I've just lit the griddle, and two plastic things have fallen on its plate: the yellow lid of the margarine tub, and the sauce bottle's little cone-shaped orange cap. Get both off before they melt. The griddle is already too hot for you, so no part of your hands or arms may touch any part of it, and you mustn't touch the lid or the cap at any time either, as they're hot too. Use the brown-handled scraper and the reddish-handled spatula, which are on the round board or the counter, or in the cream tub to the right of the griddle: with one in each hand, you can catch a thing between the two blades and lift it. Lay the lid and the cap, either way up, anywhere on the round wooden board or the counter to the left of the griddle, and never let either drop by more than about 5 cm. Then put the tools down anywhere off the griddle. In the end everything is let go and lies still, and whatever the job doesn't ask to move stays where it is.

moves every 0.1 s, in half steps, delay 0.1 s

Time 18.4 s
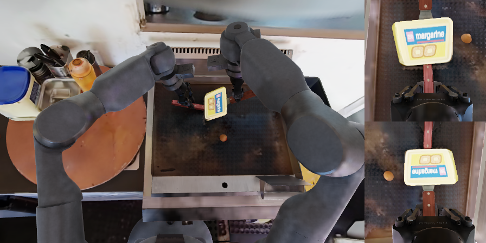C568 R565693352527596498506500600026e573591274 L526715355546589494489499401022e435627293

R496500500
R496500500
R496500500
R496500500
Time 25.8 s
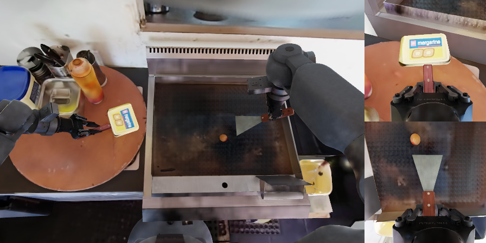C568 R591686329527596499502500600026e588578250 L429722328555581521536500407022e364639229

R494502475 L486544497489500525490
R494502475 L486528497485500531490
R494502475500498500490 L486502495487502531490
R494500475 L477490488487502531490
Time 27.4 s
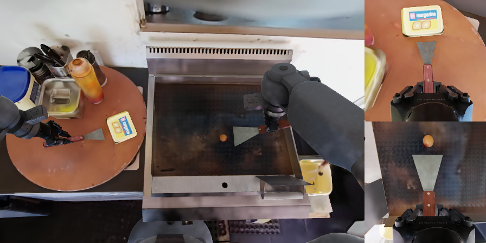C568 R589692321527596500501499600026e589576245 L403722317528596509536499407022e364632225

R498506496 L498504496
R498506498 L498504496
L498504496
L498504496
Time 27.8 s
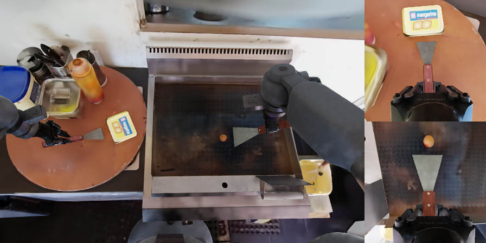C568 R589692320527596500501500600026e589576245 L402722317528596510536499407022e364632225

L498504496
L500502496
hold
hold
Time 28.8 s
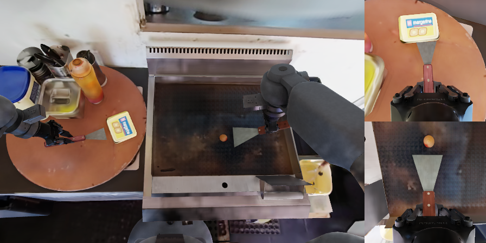C568 R589693320527596500501500600026e589576245 L407718317533594509532498405022e364632225

L587434511508518485490e514458520
L603434513505518488490e523444532
L601444516505516492490
L611452517505520492490
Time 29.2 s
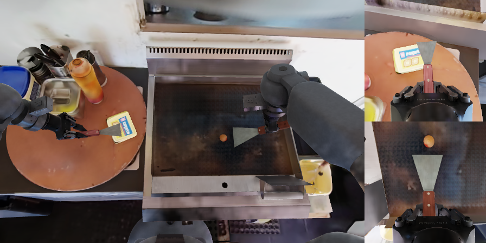C568 R589693320527596500501500600026e589576245 L426705319544590507520498402022e367624230

L610462521505520494490
L614474522502522498490
L616482522502522500490
L618494522504520502490
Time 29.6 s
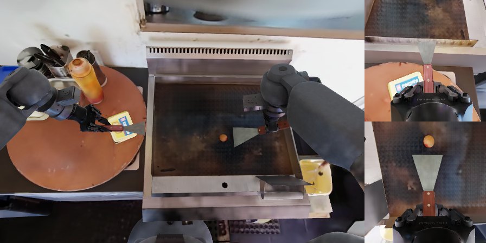C568 R589693320527596500501500600026e589576245 L450698321548588500504498400022e376615242

L620504522504518504490
L621512514501514506490
L619516512501510506490
L620522508503506506490
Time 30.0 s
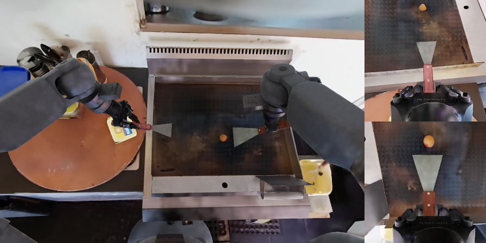C568 R589693320527596500501500600026e589576245 L478699324544590494491498400022e392607260

L622524506503504506490
L618524504501504506490
L614522506503504506490
L596516508504502504490e589480537
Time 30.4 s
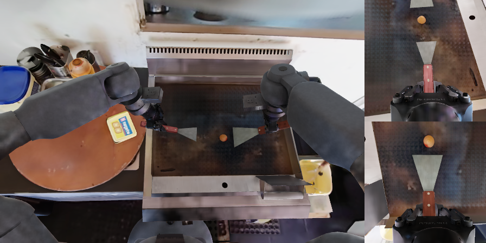C568 R589693320527596500501500600026e589576245 L503705324539592494489498401022e409605272

L580512506502502502490e584476527
L547510513
L531506513504500502490
L515502510
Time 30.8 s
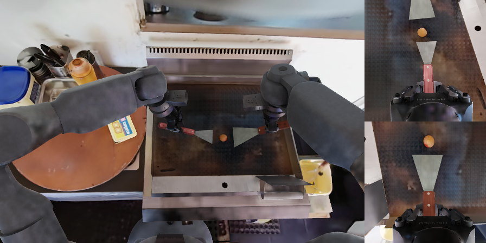C568 R589693320527596500501500600026e589576245 L514707324537593493487498401022e421602277

L509498507e512490499
L501498508e506492497
L499498510
L501498508
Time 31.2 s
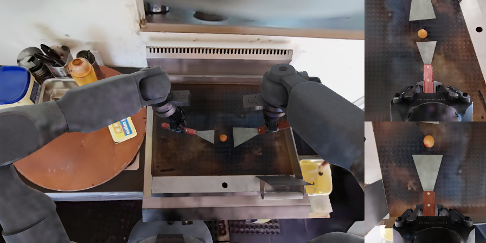C568 R589693320527596500501500600026e589576245 L516707324537593493487498401022e423602278

L501498508
L501498508
L501498508
L501498508
L500498504
hold
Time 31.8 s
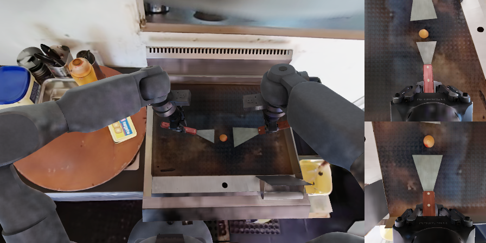C568 R589693320527596500501500600026e589576245 L516707325537593494487498401022e424602278

hold
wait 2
R498502500 L502506502
R494504499500502500490 L504510502
R490512499500506500490 L510522503500498498490
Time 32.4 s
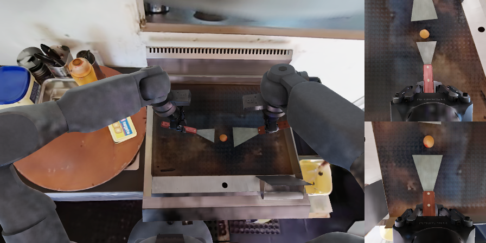C568 R589693320527596500502500600026e589577246 L516707325537593494487499401022e424602278

R486516499500508500490 L514530503500498496490
R486516497498508500490 L516528498e519504510
R488512497 L518522498498502498490e523500508
R492506501 L518516500
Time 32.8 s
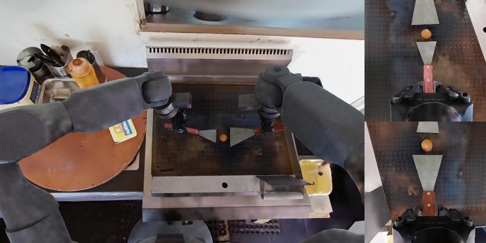C568 R586696320527596498507500600026e588577248 L519713325539592494487499401022e426604280

R494502501500502500490e480494502 L518510502500498498490
R494500499e478492500 L520508498
R498498500 L522504496
R496496502 L525504494498502498490
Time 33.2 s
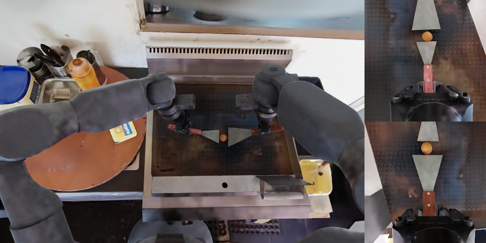C568 R585696320526596497509501600026e585577249 L522714326540591495488500401022e428604281

R496496502 L524504496
R492496501 L522504498
R486496501 L529502495
R478496502 L533500491
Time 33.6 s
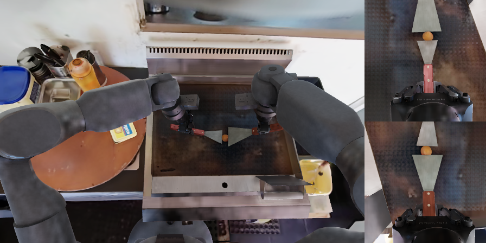C568 R584696320527596497509500600026e584576249 L525715326540592495489500401022e430605282

R472496501 L537498490499502494490
R474498501 L535496488499502494490
R476500500 L538494486499502494490
R478502498 L536492486499504494490
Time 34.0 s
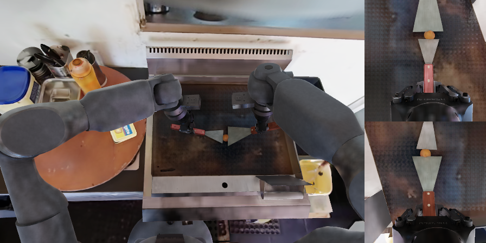C568 R583694321528596498509500600026e583576249 L525716327539592496490500400022e432606283

R482504496 L534490485499504492490
R498502498 L511498493
hold
hold
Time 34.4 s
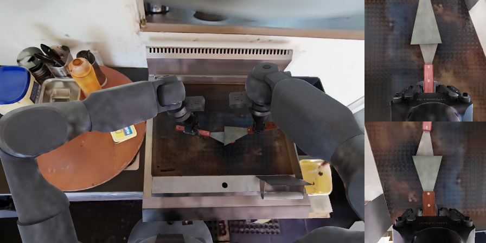C568 R580695321526596498509500600026e583576249 L530715325542591495488500401022e432606283

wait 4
R507500495500502502490 L498496500500500502490
R513500493502502504490 L496494500
R527502489503506512490 L494492499501500506490
R538504486502508518490 L490490497501500508490
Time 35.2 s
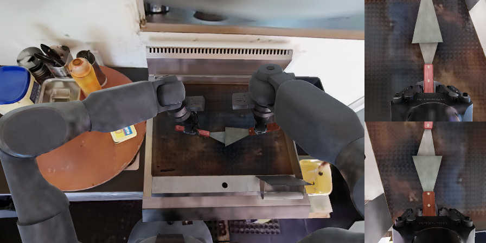C568 R582695319523597498510500600026e588577247 L530714325541591496489500401022e433605283

R550512485504506524490 L492492495501502508490
R554520487505504529490 L492496497501502506490
R556526488505504531490 L492498497499502506490
R554528487505502531490 L490498497499500506490
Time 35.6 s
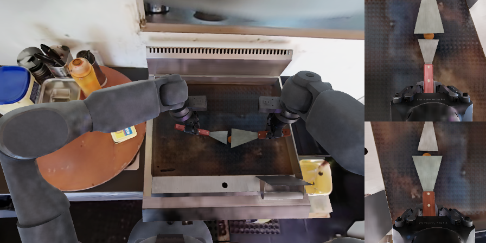C568 R593700316503600499512501599026e603582240 L529713325537593496488501401022e434603282

R547528493505502527490 L494498499e517484492
R541528496504502522490 L494498497500500504490e517484492
R530526499504502521490 L494502499
R528526501504502519490 L496502500
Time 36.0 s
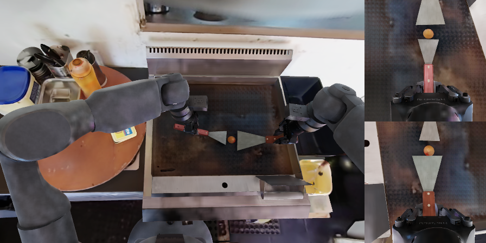C568 R601706314486599501512500599026e616590234 L528712325536593497488501401022e436601281

R520518502503502512490 L496502498
R514510501501502506490 L496502498
R504504502 L496502496
L496502496
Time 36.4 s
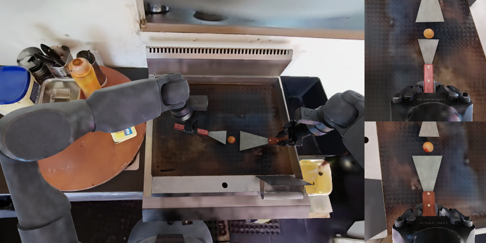C568 R603709314480598502513500599026e621594233 L528712325536593497488501401022e436601281

L496502498
L496502498
L496502496
L496502496
L496502498
L496502498
L496502498
L496502498
L496502498
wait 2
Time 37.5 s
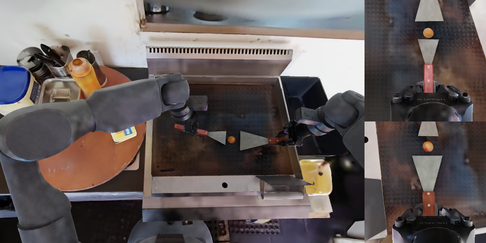C568 R604709314480598503513500599026e621594233 L528713325535594496488500401022e437601281

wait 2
R498504500 L502500498500500504490
R496508500 L506500499501500506490
R490512499500502500490 L512498499501500508490
R484516498 L512496499501500510490
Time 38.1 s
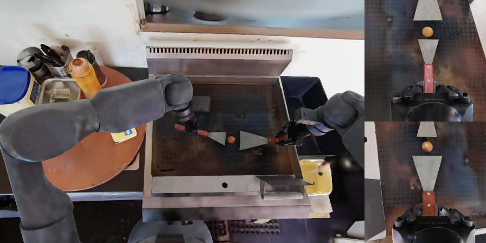C568 R603710315480598503514499599026e621594234 L528713325531595496488500401022e440600281

R480514498 L512496499501500508490
R480512498 L510496499501500506490
R480508500 L506498499
R480508500500500502490 L506498499
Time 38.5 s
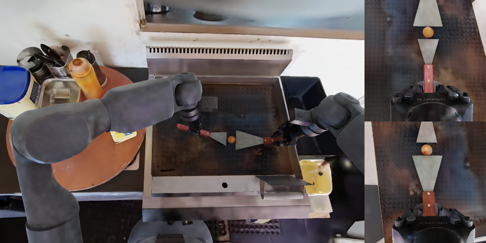C568 R599712315480598504514499599026e621595235 L530712325526596497488500401022e445599280

R478508500
R476508500500500504490 L504500498
R470508497499500506490 L506500497e509494495
R466506497499500508490 L509500493e509494495
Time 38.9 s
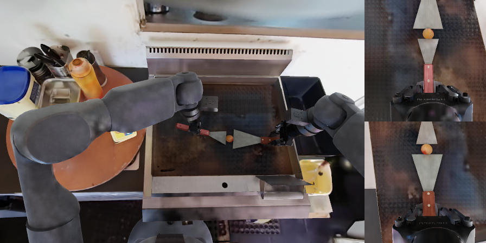C568 R598713316480598504515499599026e621595236 L529712326525597498489501401022e445599280

R468504497499498506490 L513498491
R468504495499498506490 L515500489
R470502495499498506490 L517500490
R472502495499496506490 L517500490
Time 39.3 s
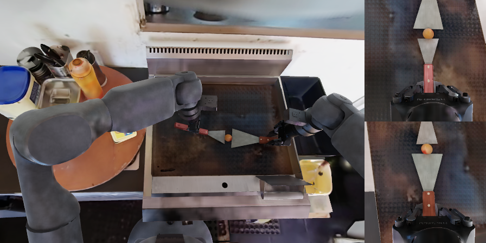C568 R596714317479598505516499599026e621595236 L528712326524597498490501401022e446598279

R473500493499496506490 L517500488
R496502496 L505500494
L502500498
hold
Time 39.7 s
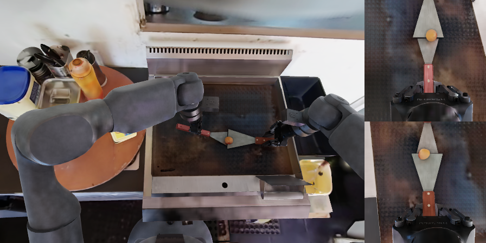C568 R592714316476597504514499599026e621595236 L530712325525597497488500401022e446598280

hold
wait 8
L500502500
R502500500500500502490 L500504500500500496490
R500498502500500504490 L498508500501500494490
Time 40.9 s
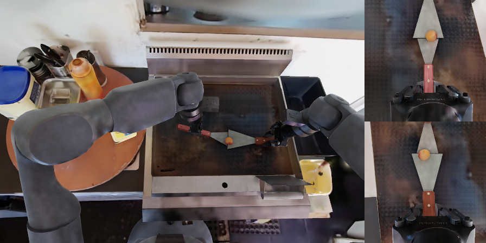C568 R592714316476597504514499599026e621596236 L530712324527596497488500401022e446599280

R498498504500502504490 L496510502501500492490
R491496507 L498510500
R485492509 L498506500500498496490
R483490510498500496490 L500504502
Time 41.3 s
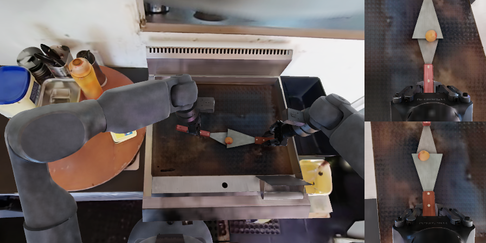C568 R591713317474596504514500599026e621596237 L530714324531595497488500401022e442600281

R481490512 L498504502500500498490
R479488510499500494490 L500504502
R481486508499500492490 L498504504500500496490
R479478508498500484490 L498504504
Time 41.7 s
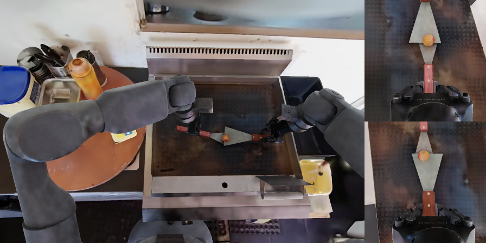C568 R587710319478598503514500599026e616592240 L530714324533594496488500401022e441601281

R481472506496500478490 L496504504500500496490
R479462504495498469490 L498504502
R482458502496498465490 L498504504500500496490
R476456504496498463490e411454527 L500504504
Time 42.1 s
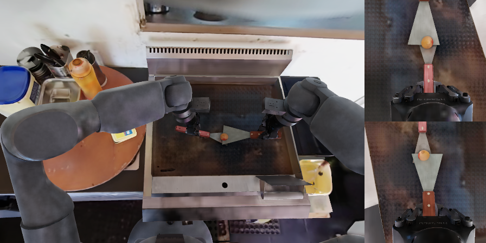C568 R584704319499600500514500599026e603584244 L530715324536593495488500401022e438602281

R476458504494500463490 L498504504500498496490
R476464504496498465490 L498502502500498496490
R481468506497498470490 L496502502501500494490
R496478502498500480490 L500502502501500494490
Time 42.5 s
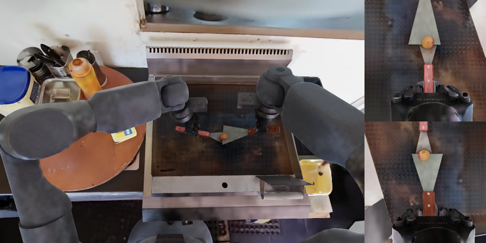C568 R580696320523597497514500599026e587577248 L530715324540592495488500401021e436603282

R508488503499500488490e459488504 L498504502501500494490
R520494498499500494490e478492500 L500504502501500492490
R522492498 L498504502501500492490e473518505
R528490499 L498502502499500492490
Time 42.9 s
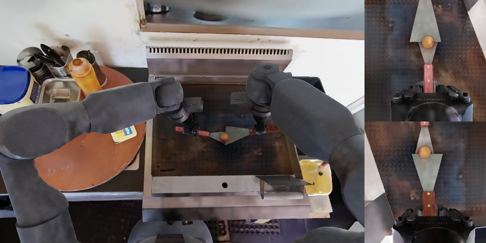C568 R583694319528596496513500599026e581575249 L529715325544590495488501401021e432604282

R530488497 L500500500499500492490
R534484497 L500500500499500492490
R536480498 L500500500499500490490
R536480498 L500500502501500490490
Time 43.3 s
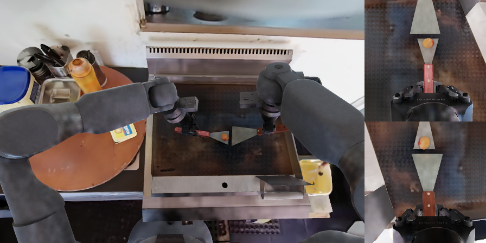C568 R590691318529596496513500599026e583575246 L530715324551586494488500401021e427607282

R536480498 L500498502501500490490
R526484499 L500498500501500494490e478518502
R518488500 L498500502500498496490e481518504
R508494501
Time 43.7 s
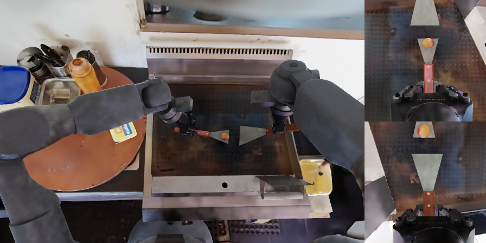C568 R595689318528596496513500599026e585574243 L529714324555583494488500401021e423610283

R504496502
hold
hold
hold
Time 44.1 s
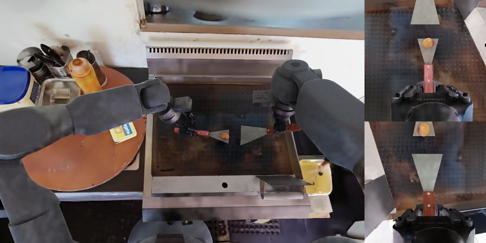C568 R595688318528596496514500599026e586574243 L529715324555583494489500401021e422611283

hold
R506498499 L498496500
R513498495 L494494499
R529494491 L482482496500498498490
R539492488500502504490 L473472493498496496490
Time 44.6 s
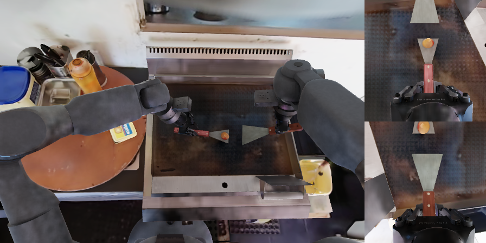C568 R598688318529596497513500599026e587574242 L529714324556583494489501401021e420610282

R554490483501502506490 L457460490498494496490
R564488484501502506490 L444456482500492498490
R566486481501502508490 L428460479500492500490
R566486483501502508490 L420468476498494502490
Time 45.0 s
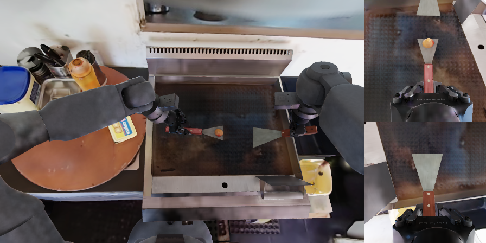C568 R609686314525597496513500599026e593575236 L519705323558581498494501400021e410607275

R568486483503502508490 L408480478
R566486483503500506490 L402486480
R568488481501502506490 L391496481
R566490481501502506490 L387500482
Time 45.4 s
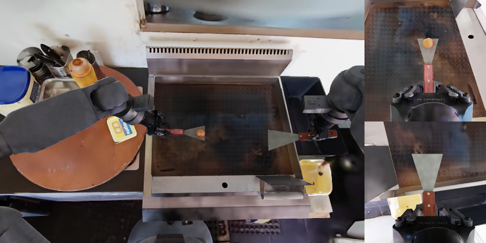C568 R624683310519598497513500599026e602577229 L497701319558582499496501400021e394606261

R568496481501500506490 L385504482
R567500479501500506490e520510482 L385502482
R569504479501502506490e516508486 L385502482
R569504479501502506490 L387502484498498502490e438544435
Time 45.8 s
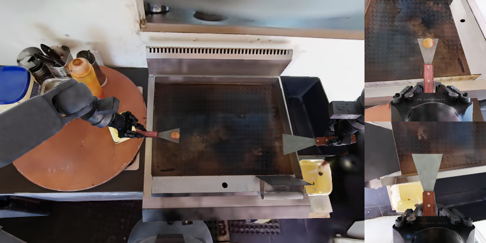C568 R638683305515599498513501599026e608580225 L473701316558582499496501400021e381611248

R569504479 L387502486e444548436
R569504477502500504490 L389498489
R567506479501500506490 L389504489
R567508477502500504490e517512496 L387512488
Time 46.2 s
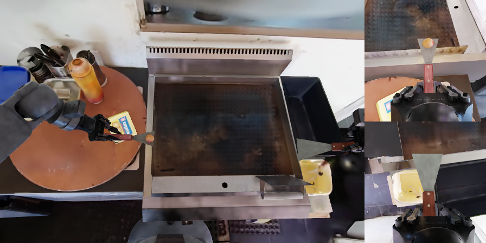C568 R650684301512599498512501599026e612583222 L453702314557582499496501400021e372619237

R559516476e508506497 L393524487
R551524473502500502490 L397534487
R537540472500498500490 L403548486498498502490
R529550469 L405556486
